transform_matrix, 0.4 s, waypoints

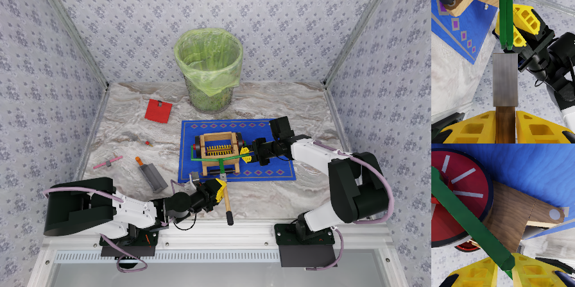R 277 -110 87, 15 73 -66, -90 -18 -40, 10. L 137 -22 132, 55 -82 -18, 36 4 93, 14. Camera -112 -2 853, 50 0 -87, 0 -100 -1
right matrix: 0.414 -0.899 0.146 0.277 -0.655 -0.183 0.733 -0.110 -0.633 -0.399 -0.664 0.087; gripper: 0.010
left matrix: 0.754 0.363 0.547 0.137 0.574 0.039 -0.818 -0.022 -0.318 0.931 -0.179 0.132; gripper: 0.014

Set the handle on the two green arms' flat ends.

right matrix: 0.413 -0.899 0.145 0.277 -0.655 -0.183 0.733 -0.110 -0.633 -0.398 -0.664 0.086; gripper: 0.000
left matrix: 0.758 0.360 0.545 0.143 0.572 0.038 -0.820 -0.022 -0.315 0.932 -0.177 0.130; gripper: 0.000
